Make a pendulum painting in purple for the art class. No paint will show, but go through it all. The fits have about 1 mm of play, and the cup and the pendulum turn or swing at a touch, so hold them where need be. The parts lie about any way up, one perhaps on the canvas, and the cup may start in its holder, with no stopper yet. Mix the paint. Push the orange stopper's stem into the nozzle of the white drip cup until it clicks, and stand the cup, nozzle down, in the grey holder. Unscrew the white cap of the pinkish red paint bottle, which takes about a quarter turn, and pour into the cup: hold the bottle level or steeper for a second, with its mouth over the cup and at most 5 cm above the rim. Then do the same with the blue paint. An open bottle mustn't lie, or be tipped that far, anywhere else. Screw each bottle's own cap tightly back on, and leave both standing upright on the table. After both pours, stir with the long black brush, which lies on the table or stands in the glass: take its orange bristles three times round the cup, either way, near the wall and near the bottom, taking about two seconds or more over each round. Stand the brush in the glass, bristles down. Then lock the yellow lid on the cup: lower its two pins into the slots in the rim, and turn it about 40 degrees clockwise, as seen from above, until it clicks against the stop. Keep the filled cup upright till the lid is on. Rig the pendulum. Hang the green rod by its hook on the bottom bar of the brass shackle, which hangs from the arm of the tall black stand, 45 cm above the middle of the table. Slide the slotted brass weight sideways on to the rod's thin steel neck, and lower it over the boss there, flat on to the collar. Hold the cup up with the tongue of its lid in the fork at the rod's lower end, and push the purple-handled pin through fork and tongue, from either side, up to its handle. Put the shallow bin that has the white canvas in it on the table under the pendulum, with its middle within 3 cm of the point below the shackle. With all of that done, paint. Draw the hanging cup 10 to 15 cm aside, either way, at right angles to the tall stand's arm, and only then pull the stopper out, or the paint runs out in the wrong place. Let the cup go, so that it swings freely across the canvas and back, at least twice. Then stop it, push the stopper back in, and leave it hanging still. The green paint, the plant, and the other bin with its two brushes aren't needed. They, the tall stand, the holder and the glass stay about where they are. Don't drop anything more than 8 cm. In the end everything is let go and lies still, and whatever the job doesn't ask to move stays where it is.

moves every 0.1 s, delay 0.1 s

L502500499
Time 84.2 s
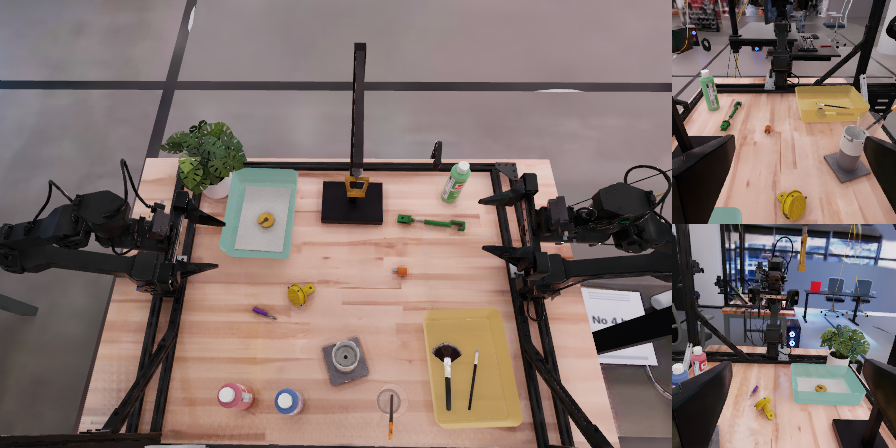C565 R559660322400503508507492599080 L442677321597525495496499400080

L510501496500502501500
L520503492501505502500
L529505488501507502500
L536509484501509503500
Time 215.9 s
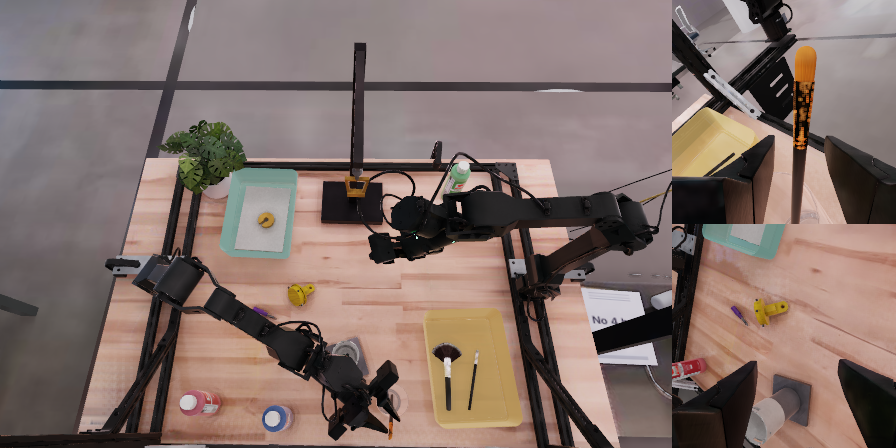C565 R518700323442581504578554530049 L523727243573537443432542440031

L503500498
hold
hold
hold
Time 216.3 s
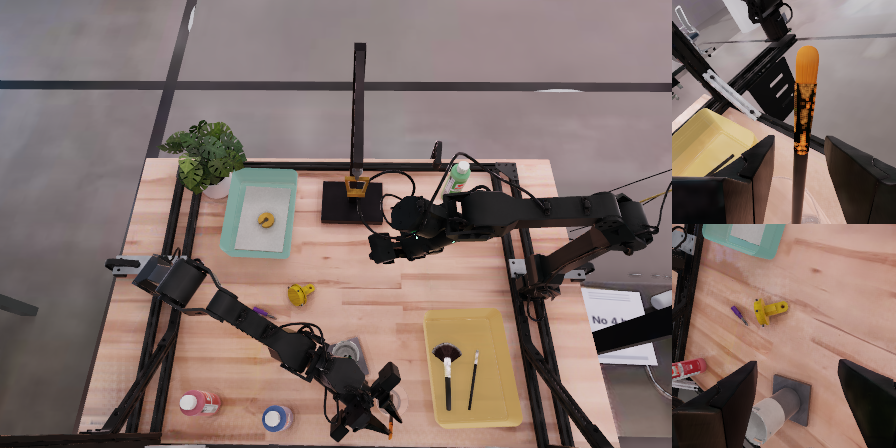C565 R518700323442581504578554530049 L523727243573537443432541440031

hold
L500499501
L498500501
L499500502499500499470
L499499500499500499470
L499499500500500500482
L500500500500500500494
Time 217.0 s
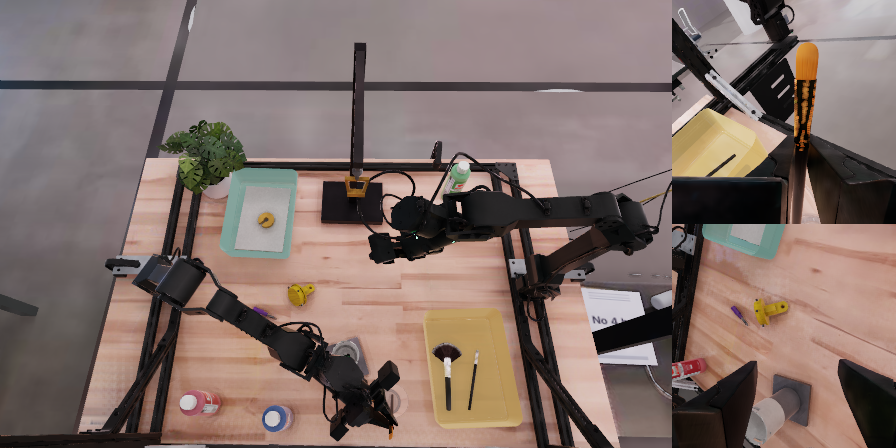C565 R518700323442581504578554530049 L523727243574536443432541439007

L500499499500500500494
L500500499500500500494
L500494500
L500488500
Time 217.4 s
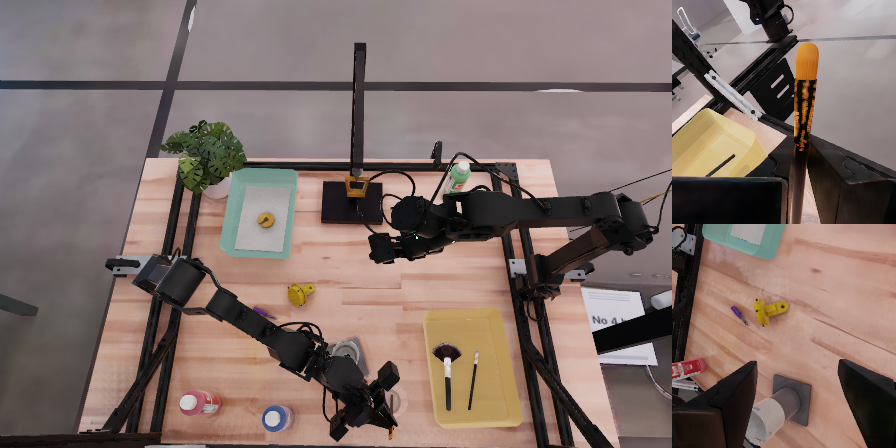C565 R518700323442581504578554530049 L523727243573537443432541439007

L500483501
L500482500
L500484500
L500487499
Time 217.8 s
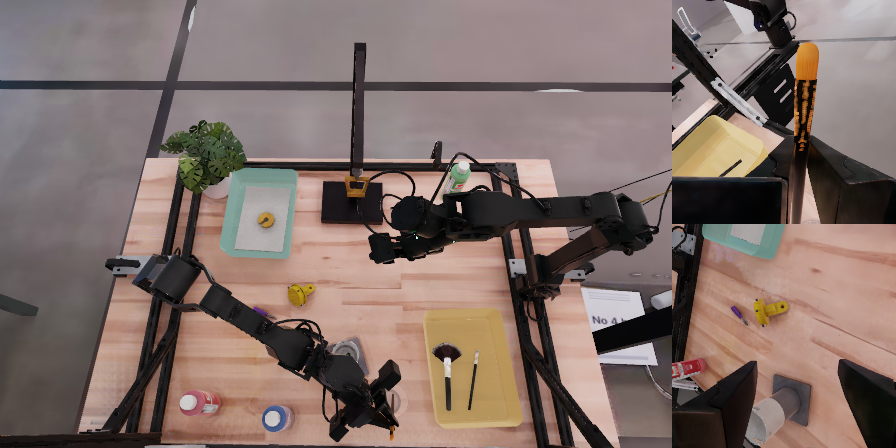C565 R518700323442581504578554530049 L523721243573537443432541439007

L500486500
L500486501
L500483501
L500483500
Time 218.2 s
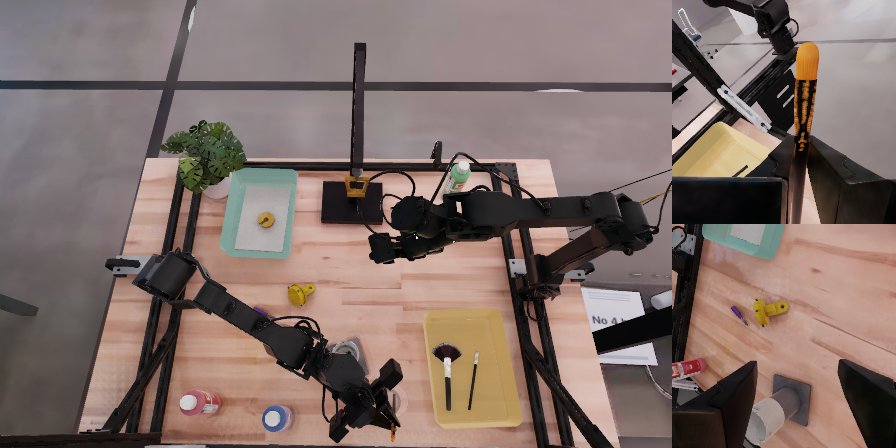C565 R518700323442581504578554530049 L523715243574537443432541439007

L500484499
L500487500
L500486500
L499486500
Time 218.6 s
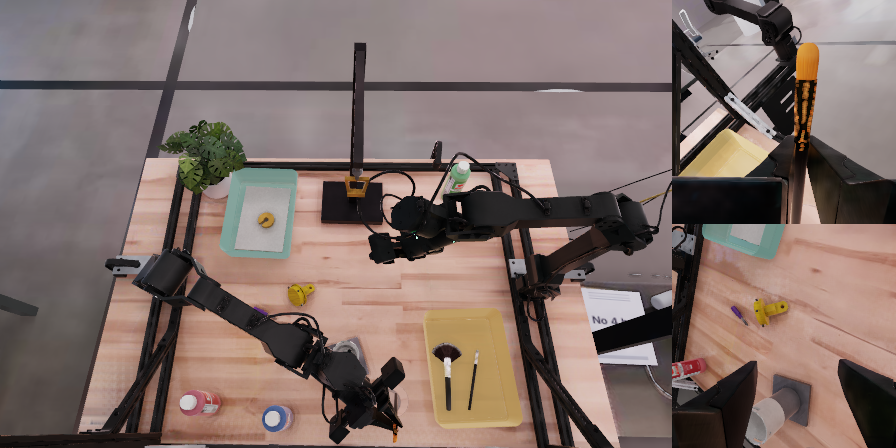C565 R518700323442581504578554530049 L523710243573537443432541439007

L500483500
L500484500
L500484501
L500487501
